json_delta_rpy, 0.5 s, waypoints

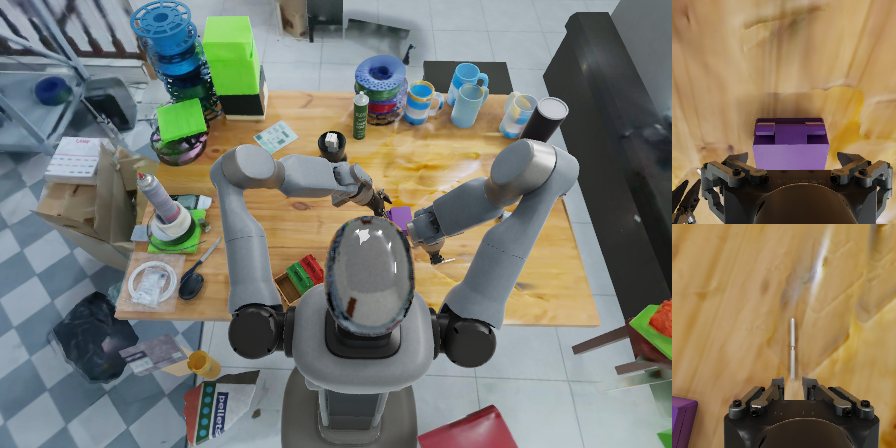R 333 -266 35, 8 -24 -97, -97 -26 -1, 21. L 485 -138 60, 5 -60 -80, 100 9 0, 103. Camera -190 39 1229, 48 2 -88, 2 -100 -1

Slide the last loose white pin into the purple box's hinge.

{"right": {"position": {"x": 0.3, "y": -5.5, "z": -24.2}, "rotation": {"roll": -0.1, "pitch": 0.2, "yaw": -0.2}, "grip": 0.19}, "left": {"position": {"x": -0.1, "y": 0.0, "z": 0.1}, "grip": 1.00}}
